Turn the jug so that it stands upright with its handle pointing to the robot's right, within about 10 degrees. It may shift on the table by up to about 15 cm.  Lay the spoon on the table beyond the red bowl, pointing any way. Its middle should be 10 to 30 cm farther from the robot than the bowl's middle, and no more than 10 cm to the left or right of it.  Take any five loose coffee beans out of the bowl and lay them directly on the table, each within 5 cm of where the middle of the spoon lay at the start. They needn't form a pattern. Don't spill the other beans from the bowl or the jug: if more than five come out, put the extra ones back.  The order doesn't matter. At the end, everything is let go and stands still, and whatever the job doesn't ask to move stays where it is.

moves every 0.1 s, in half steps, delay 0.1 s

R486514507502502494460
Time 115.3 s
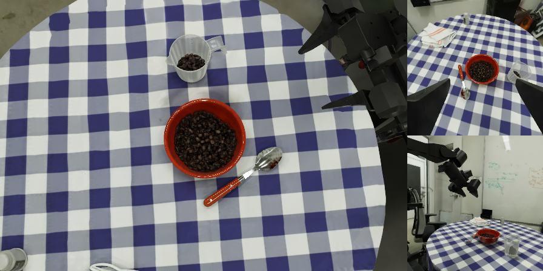C577 R539653304427565479471498596086

R473524514505504491460
R451550525508506481460
R436562533510508475480
R424574541511510470500
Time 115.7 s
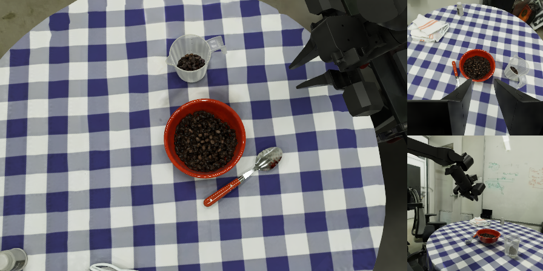C577 R532660308433573485475497597029

R422576542513510469500
R420580543513512469500
R419580545514512470500
R420580543514512470500
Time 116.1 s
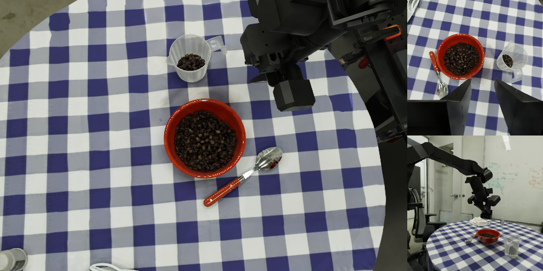C577 R517677317451587496481493598030

R420578543514510467500
R426572543511510470500
R434568539512510473500
R453548526510508482500
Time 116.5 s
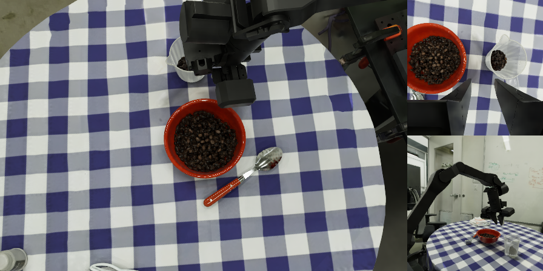C577 R503693326471595508486488598030

R467530515505504488500
R485512506
R495502503
hold
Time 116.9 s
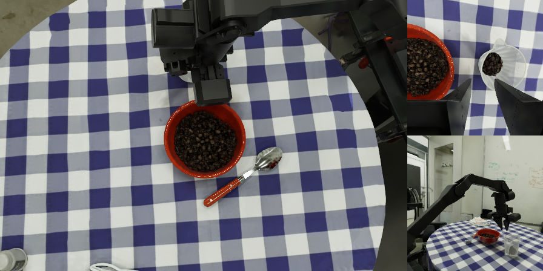C577 R498699329479597512488485598030

hold
hold
R492514501
R486532501
R483546504
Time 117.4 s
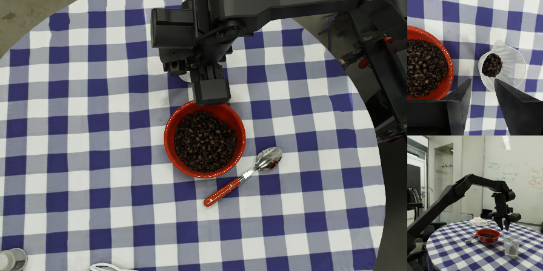C577 R497701329478597512488485598030

R486550504
R488542505
R492536504
R497520500501500498495
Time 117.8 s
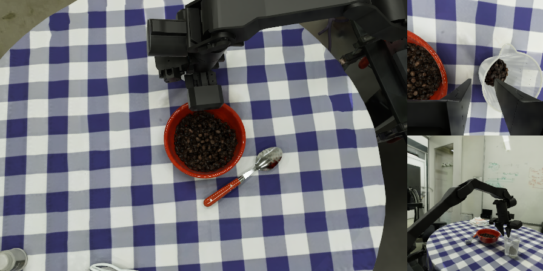C577 R494710330478597512488485598030

R499506502501502498495
R498500499500500500492
R500500500500500500492
R500502500500500500492
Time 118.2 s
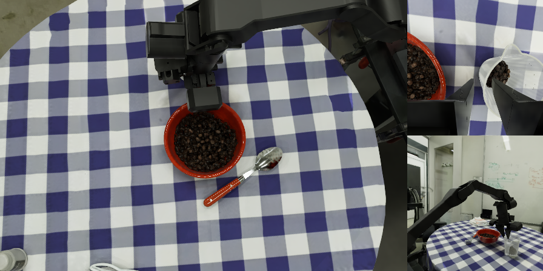C577 R494711330479597512487485598016

R500500500500500500495
R500500500500500500494
R499498502500500500495
hold
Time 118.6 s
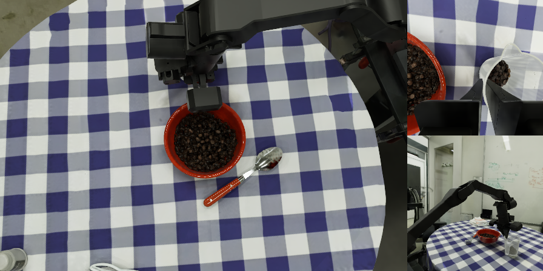C577 R494711330479597512487485598002

hold
hold
R500500500500500500506
R504486501500494500500
R507474501500490500500
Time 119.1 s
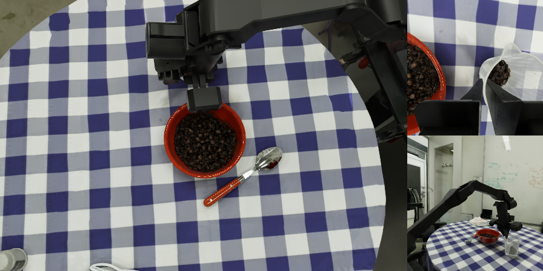C577 R494711330479597512487485598002

R512476502502466501500
R516490503503444500500
R519500508504430501500
R521500509504430501500
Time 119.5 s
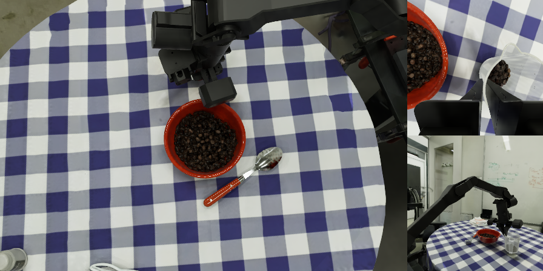C577 R496708331477597506461485591002

R519498515504430501500
R517498517504430501500
R516500518504428501500
R515500520506428499500
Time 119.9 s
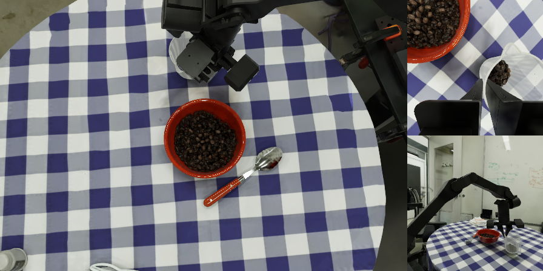C577 R500708333477597495423485562002

R511500522506428499500
R509498520503428500500
R505500519503436500500
R504502517503444500500
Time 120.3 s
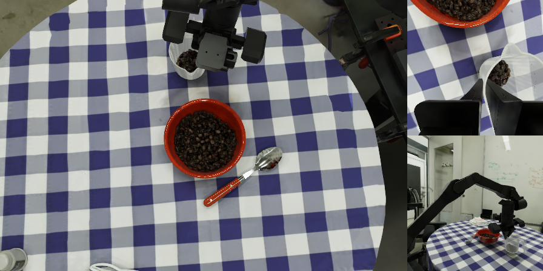C577 R502708337482597485403485517002

R501506511503466500500
R502510507500482500500
R501516506
R497520500
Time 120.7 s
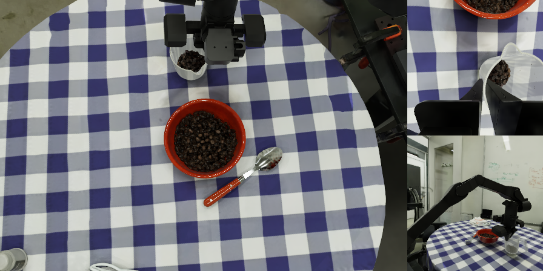C577 R503709338486597482401485496002

R499512502
hold
hold
hold
